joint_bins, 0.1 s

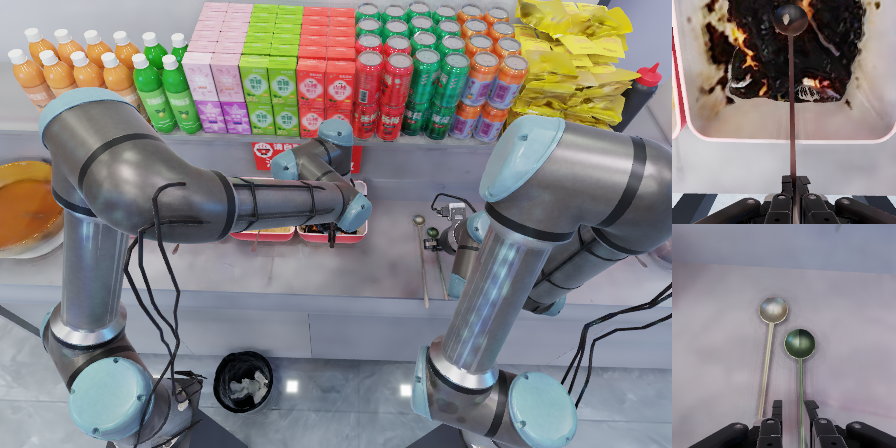R joints 74 -63 146 -193 -80 160, 461 -297 65, 38 7 -92, 10 -99 -3, 20. L joints 43 -61 101 -120 -100 134, 445 2 130, -25 0 -97, 1 -100 0, 7. Camera -132 1 1052, 56 -1 -83, 2 -100 3

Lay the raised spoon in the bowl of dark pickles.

128 128 128 127 128 128 57 128 128 128 128 128 128 0
